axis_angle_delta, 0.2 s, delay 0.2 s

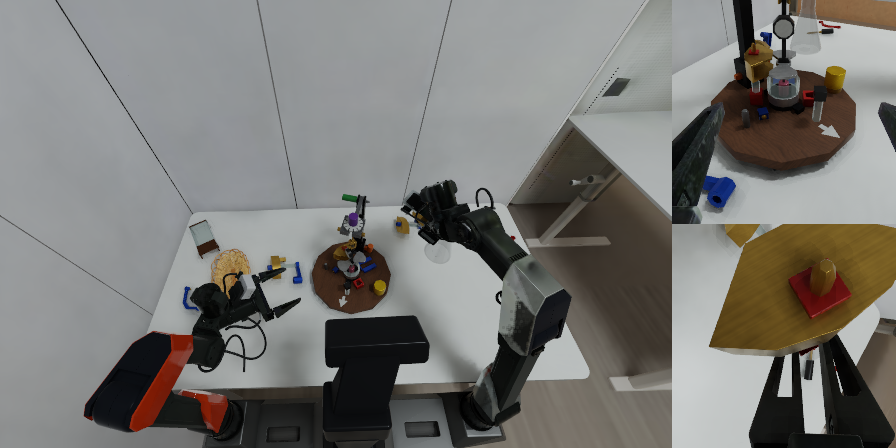R 411 -246 214, 69 -14 -71, 48 -64 60, 12. L 256 146 164, 45 -89 -5, -89 -45 1, 91. Camera -75 21 831, 62 0 -79, -3 -100 -2

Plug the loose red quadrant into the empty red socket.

right position: -3.4 4.8 0.4; rotation: 0.75 -0.14 -0.65 11.6; gripper: 0.0
left position: 0.0 0.0 0.0; rotation: 0.10 -0.99 -0.13 0.1; gripper: 9.2
